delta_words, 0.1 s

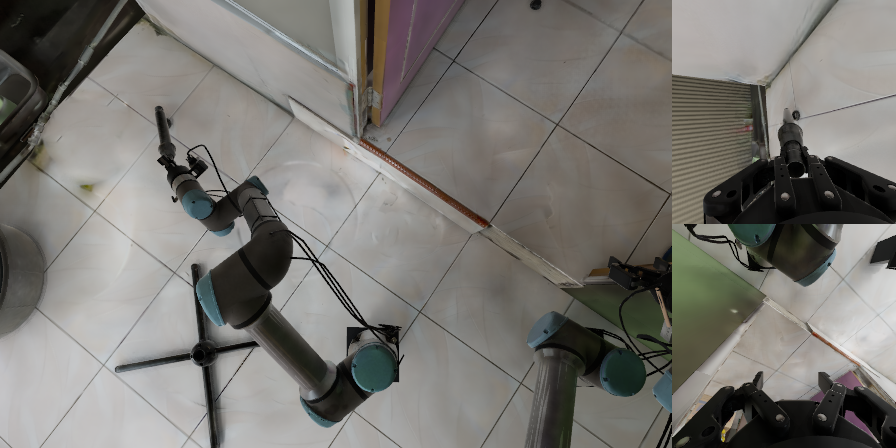R 574 890 59, 0 88 48, -100 -1 2, 87. L -629 1259 422, -58 53 61, 37 85 -39, 27. Camera 1480, -6 99 16, 100 6 0

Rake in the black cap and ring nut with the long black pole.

L left 16 down 31 near 6 tipaway 0 close 26
